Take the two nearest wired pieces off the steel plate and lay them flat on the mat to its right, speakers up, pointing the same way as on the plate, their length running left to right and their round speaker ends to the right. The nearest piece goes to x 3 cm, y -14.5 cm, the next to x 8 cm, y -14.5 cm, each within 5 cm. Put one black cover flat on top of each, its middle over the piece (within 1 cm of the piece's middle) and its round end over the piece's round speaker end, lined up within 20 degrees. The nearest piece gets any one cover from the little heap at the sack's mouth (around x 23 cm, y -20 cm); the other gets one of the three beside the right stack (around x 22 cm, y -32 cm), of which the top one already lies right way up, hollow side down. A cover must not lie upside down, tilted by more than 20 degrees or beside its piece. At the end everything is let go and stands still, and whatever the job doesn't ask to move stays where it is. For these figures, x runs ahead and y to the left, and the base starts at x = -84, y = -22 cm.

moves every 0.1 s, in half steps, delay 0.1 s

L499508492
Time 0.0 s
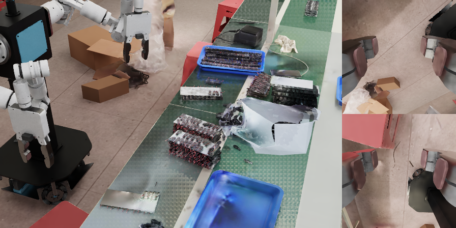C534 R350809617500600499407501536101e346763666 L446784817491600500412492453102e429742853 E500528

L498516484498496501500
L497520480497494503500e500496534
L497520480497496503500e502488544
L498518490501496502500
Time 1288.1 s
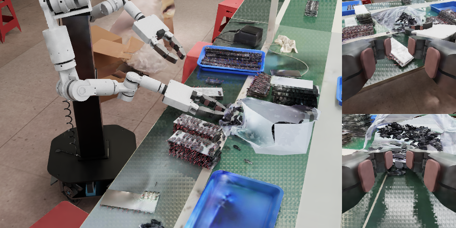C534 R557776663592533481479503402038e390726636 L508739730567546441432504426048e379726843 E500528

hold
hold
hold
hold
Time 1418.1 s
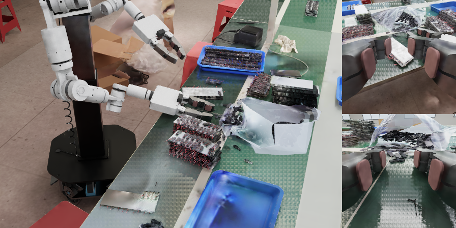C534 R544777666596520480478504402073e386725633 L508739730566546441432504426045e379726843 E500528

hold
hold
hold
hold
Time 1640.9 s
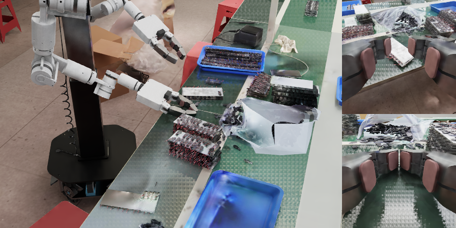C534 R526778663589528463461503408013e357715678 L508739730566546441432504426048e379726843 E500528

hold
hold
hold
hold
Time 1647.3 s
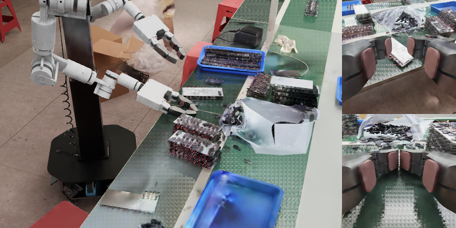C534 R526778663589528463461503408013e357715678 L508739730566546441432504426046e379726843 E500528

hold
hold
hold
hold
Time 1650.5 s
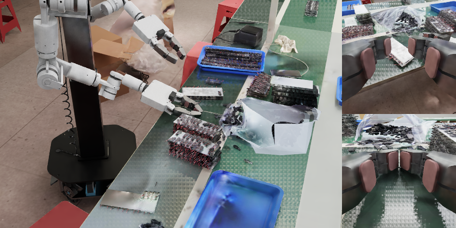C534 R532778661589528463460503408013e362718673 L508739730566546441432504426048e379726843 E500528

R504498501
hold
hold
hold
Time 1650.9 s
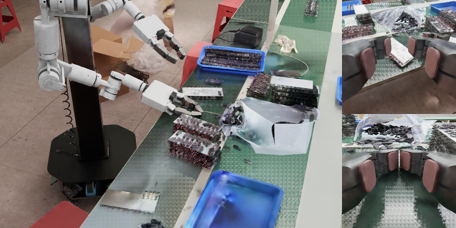C534 R532778661589528463461503408013e363719671 L508739730566546441432504426047e379726843 E500528

hold
hold
hold
hold
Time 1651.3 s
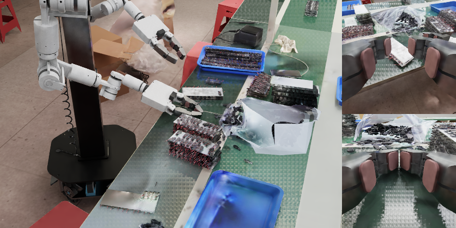C534 R532778661589528463461503408013e363719671 L508739730566546441432504426047e379726843 E500528

hold
hold
hold
hold
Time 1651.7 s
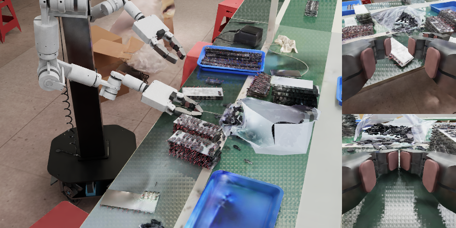C534 R532778661589528463461503408013e363719671 L508739730566546441432504426047e379726843 E500528

hold
hold
hold
hold
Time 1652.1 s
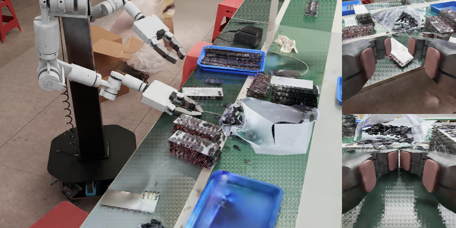C534 R532778661589528463461503408013e363719671 L508739730566546441432504426046e379726843 E500528

hold
hold
hold
hold
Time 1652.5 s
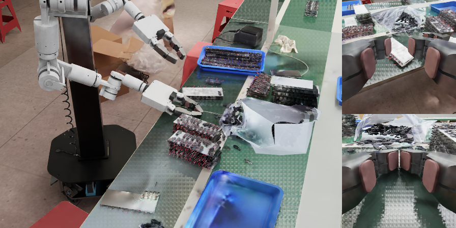C534 R532778661589528463461503408013e363719671 L508739730566546441432504426046e379726843 E500528

hold
hold
hold
hold
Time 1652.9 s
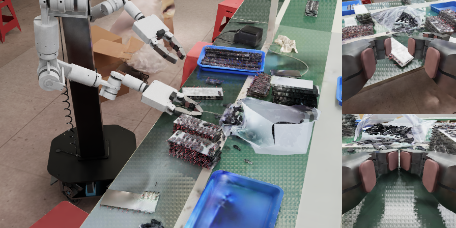C534 R532778661589528463461503408013e363719671 L508739730566546441432504426047e379726843 E500528

hold
hold
R491496505
R482494512
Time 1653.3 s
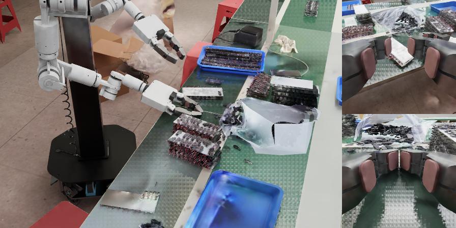C534 R532778661589528463461503408013e363719671 L508739730566546441432504426045e379726843 E500528

R487496510
R487488506500500500506
R485480504500500500506
R483478504
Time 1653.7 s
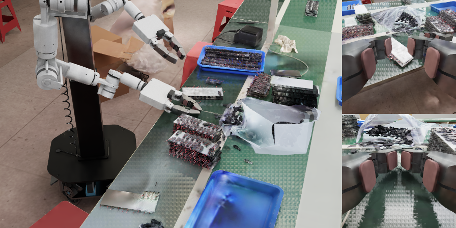C534 R529775662589527463461503408018e361718671 L508739730566546441432504426045e379726843 E500528

R490486501e493500491
R492486503500500498517e494502487
R491478507500498498519
R489474507500498498505
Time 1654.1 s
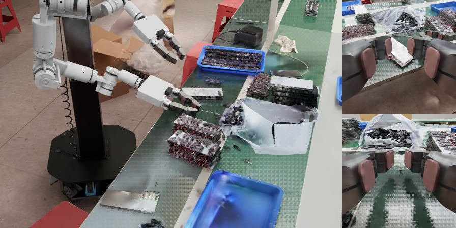C534 R527771663589527463461503408033e358717671 L508739730566546441432504426045e379726843 E500528

R487476504
R489476507
R489480505498498500500e489498489
R489480505498498498522e490500483
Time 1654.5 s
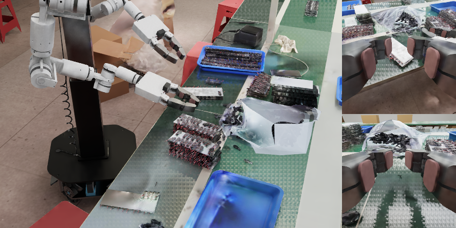C534 R525766664590526464462503408035e354715671 L508739730566546441432504426045e379726843 E500528

R489476505500498498520
R488476502500500498506
R485476504
R487476506500498500500
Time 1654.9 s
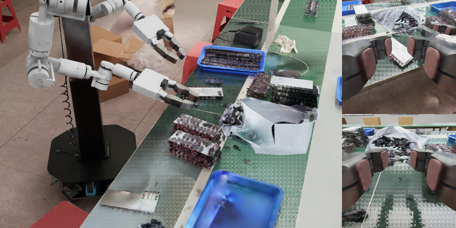C534 R523761665590524464462503407056e351714669 L508739730566546441432504426045e379726843 E500528

R489478505e486496484
R488478502500498498516e486496482
R487476506498496498516
R483478504498498500505
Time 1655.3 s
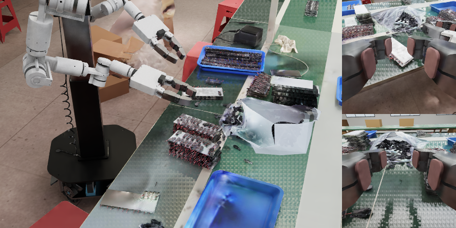C534 R520756666591524466464504407068e348713667 L508739730566546441432504426046e379726843 E500528

R486480502
R492488501
R498498502e497500490
Re499502490
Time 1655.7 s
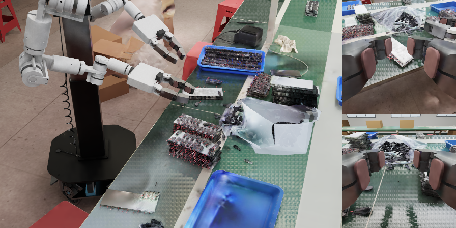C534 R518753666591523466464503407071e345711667 L508739730566546441432504426046e379726843 E500528

hold
hold
hold
hold
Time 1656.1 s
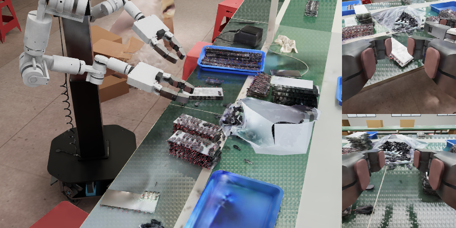C534 R518753667591524466465503407071e345711667 L508739730566546441432504426046e379726843 E500528

hold
hold
hold
hold
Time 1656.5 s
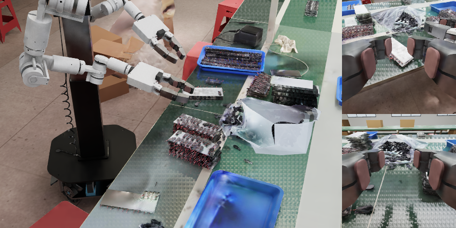C534 R518753667591524466465503407071e345711667 L508739730566546441432504426045e379726843 E500528

hold
hold
hold
hold
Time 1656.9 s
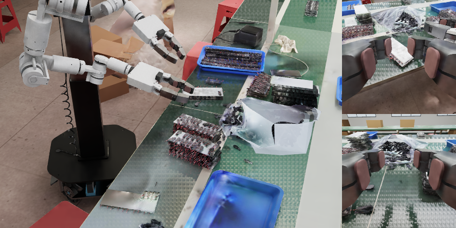C534 R518753667591524466465503407071e345711667 L508739730566546441432504426047e379726843 E500528

hold
hold
hold
hold
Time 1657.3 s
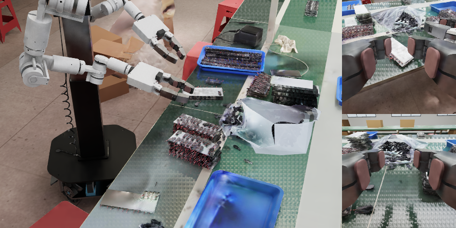C534 R518753667591524466465503407071e345711667 L508739730566546441432504426047e379726843 E500528

hold
hold
hold
hold
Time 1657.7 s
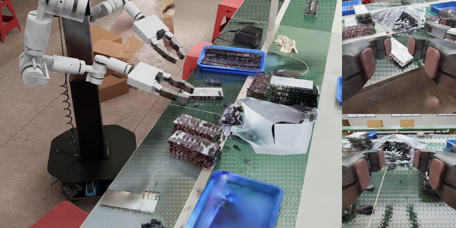C534 R518753667591524466465503407071e345711667 L508739730566546441432504426047e379726843 E500528

hold
hold
hold
hold
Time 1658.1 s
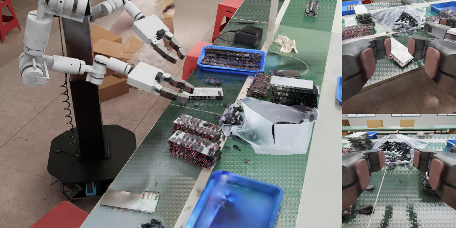C534 R518753667591524466465503407071e345711667 L508739730566546441432504426048e379726843 E500528

hold
hold
hold
hold
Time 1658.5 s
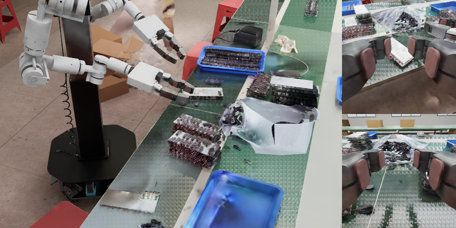C534 R518753667591524466465503407071e345711667 L508739730566546441432504426048e379726843 E500528

hold
hold
hold
hold
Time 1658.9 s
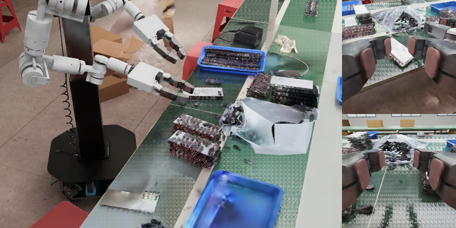C534 R518753667591524466465503407071e345711667 L508739730566546441432504426048e379726843 E500528

hold
hold
hold
hold
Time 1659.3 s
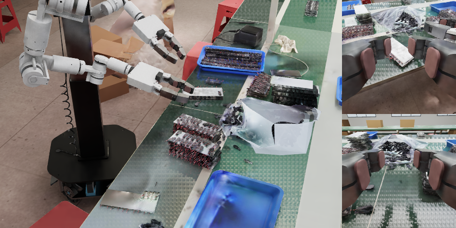C534 R518753667591524466465503407071e345711667 L508739730566546441432504426048e379726843 E500528

hold
hold
hold
hold
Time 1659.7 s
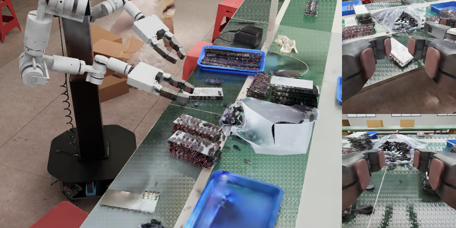C534 R518753667591524466465503407071e345711667 L508739730566546441432504426047e379726843 E500528

hold
hold
hold
hold
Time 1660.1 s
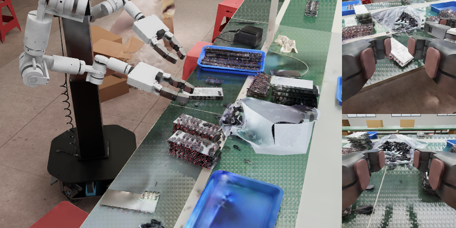C534 R518753667591524466465503407071e345711667 L508739730566546441432504426047e379726843 E500528

hold
hold
hold
hold
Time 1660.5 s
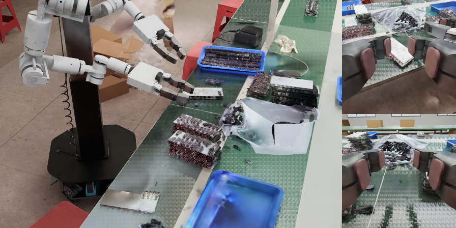C534 R518753667591524466465503407071e345711667 L508739730566546441432504426047e379726843 E500528

hold
hold
hold
hold
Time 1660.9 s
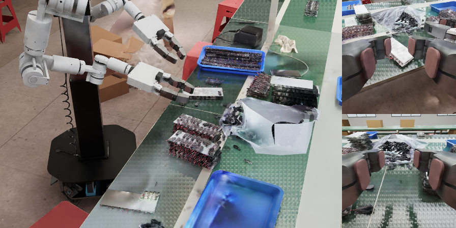C534 R518753667591524466465503407071e345711667 L508739730566546441432504426047e379726843 E500528

hold
hold
hold
hold
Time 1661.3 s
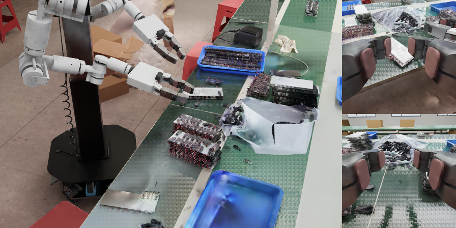C534 R518753667591524466465503407071e345711667 L508739730566546441432504426046e379726843 E500528

hold
hold
hold
hold
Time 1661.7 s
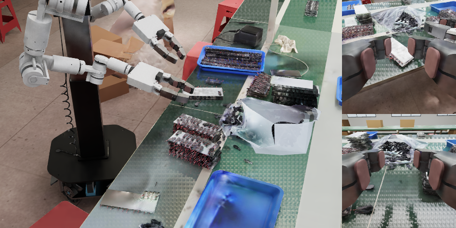C534 R518753667591524466465503407071e345711667 L508739730566546441432504426046e379726843 E500528

hold
hold
hold
hold
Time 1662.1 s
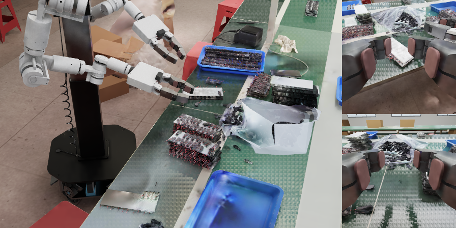C534 R518753667591524466465503407071e345711667 L508739730566546441432504426046e379726843 E500528

hold
hold
hold
hold
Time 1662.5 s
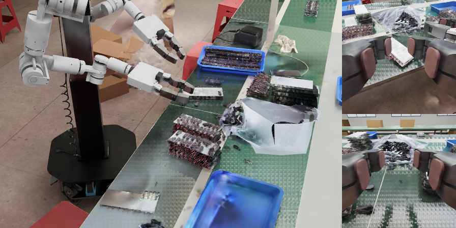C534 R518753667591524466465503407071e345711667 L508739730566546441432504426045e379726843 E500528

hold
hold
hold
hold
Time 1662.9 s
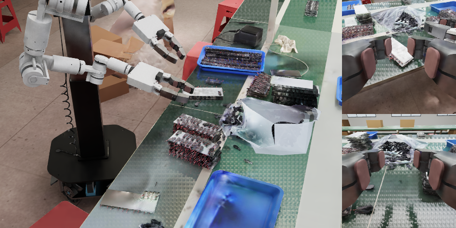C534 R518753667591524466465503407071e345711667 L508739730566546441432504426045e379726843 E500528

hold
hold
hold
hold
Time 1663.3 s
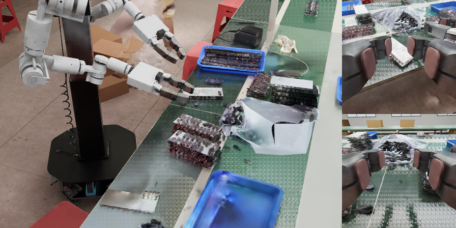C534 R518753667591524466465503407071e345711667 L508739730566546441432504426045e379726843 E500528

hold
hold
hold
hold
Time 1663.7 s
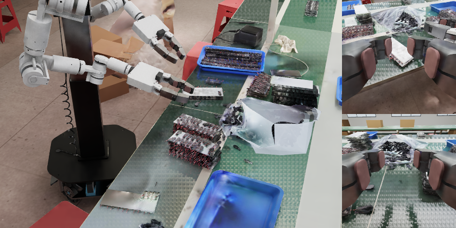C534 R518753667591524466465503407071e345711667 L508739730566546441432504426045e379726843 E500528

hold
hold
hold
hold
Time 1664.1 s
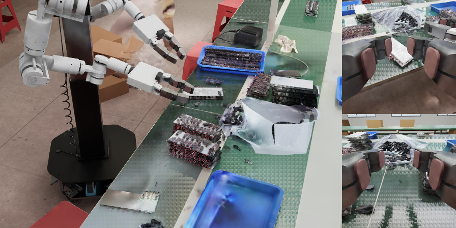C534 R518753667591524466465503407071e345711667 L508739730566546441432504426045e379726843 E500528

hold
hold
hold
hold
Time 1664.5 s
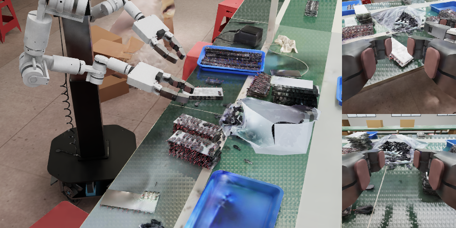C534 R518753667591524466465503407071e345711667 L508739730566546441432504426046e379726843 E500528

hold
hold
hold
hold
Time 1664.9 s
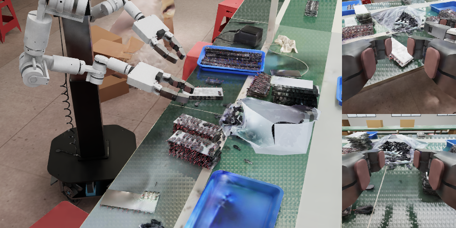C534 R518753667591524466465503407071e345711667 L508739730566546441432504426046e379726843 E500528

hold
hold
hold
hold
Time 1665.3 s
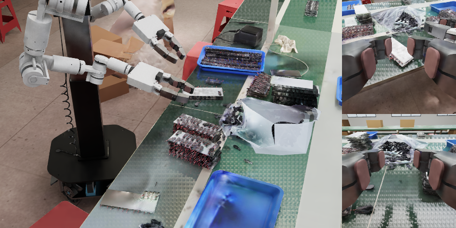C534 R518753667591524466465503407071e345711667 L508739730566546441432504426046e379726843 E500528

hold
hold
hold
hold
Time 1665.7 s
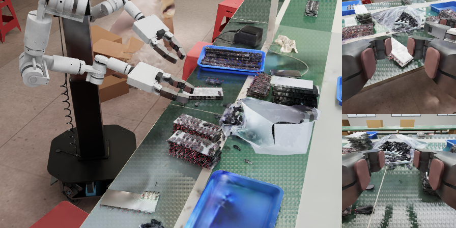C534 R518753667591524466465503407071e345711667 L508739730566546441432504426047e379726843 E500528

hold
hold
hold
hold
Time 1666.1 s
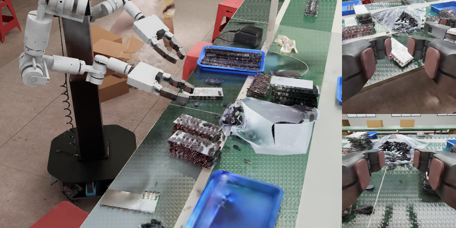C534 R518753667591524466465503407071e345711667 L508739730566546441432504426047e379726843 E500528

hold
hold
hold
hold
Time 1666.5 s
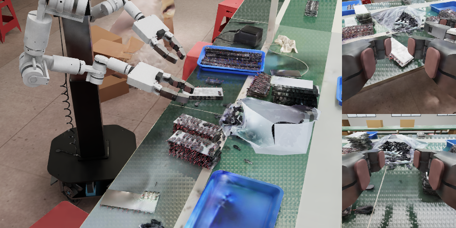C534 R518753667591524466465503407071e345711667 L508739730566546441432504426047e379726843 E500528

hold
hold
hold
hold
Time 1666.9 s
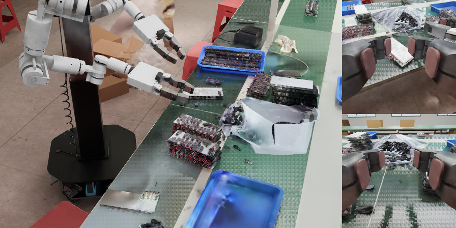C534 R518753667591524466465503407071e345711667 L508739730566546441432504426047e379726843 E500528

hold
hold
hold
hold
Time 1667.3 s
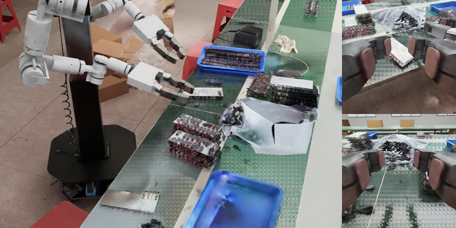C534 R518753667591524466465503407071e345711667 L508739730566546441432504426048e379726843 E500528

hold
hold
hold
hold
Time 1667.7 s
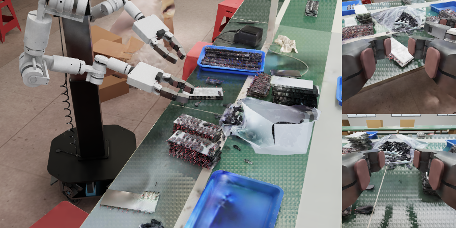C534 R518753667591524466465503407071e345711667 L508739730566546441432504426048e379726843 E500528

hold
hold
hold
hold
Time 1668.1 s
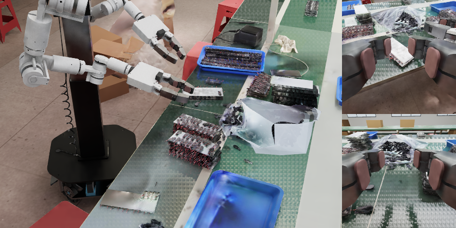C534 R518753667591524466465503407071e345711667 L508739730566546441432504426048e379726843 E500528

hold
hold
hold
hold
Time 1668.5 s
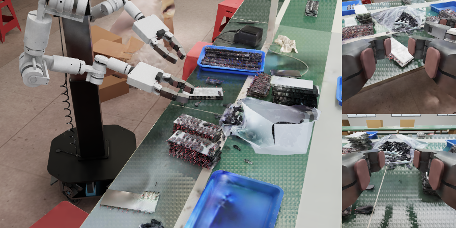C534 R518753667591524466465503407071e345711667 L508739730566546441432504426047e379726843 E500528

hold
hold
hold
hold
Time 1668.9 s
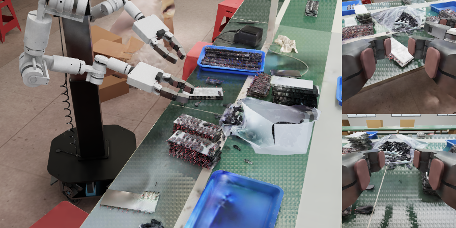C534 R518753667591524466465503407071e345711667 L508739730566546441432504426047e379726843 E500528

hold
hold
hold
hold
